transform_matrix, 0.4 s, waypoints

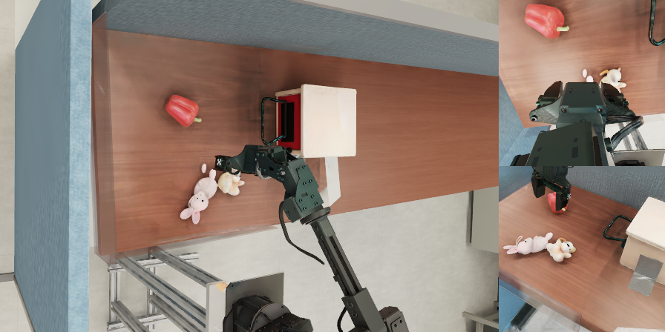R 322 95 111, 1 5 -100, -13 -99 -6, 53. Camera 356 493 762, -5 -55 -83, 1 -83 55
matrix: 0.991 -0.133 0.014 0.322 -0.133 -0.990 0.054 0.095 0.007 -0.056 -0.998 0.111; gripper: 0.053

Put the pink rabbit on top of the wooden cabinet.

matrix: 0.891 -0.454 0.016 0.260 -0.454 -0.891 0.000 0.106 0.014 -0.007 -1.000 0.050
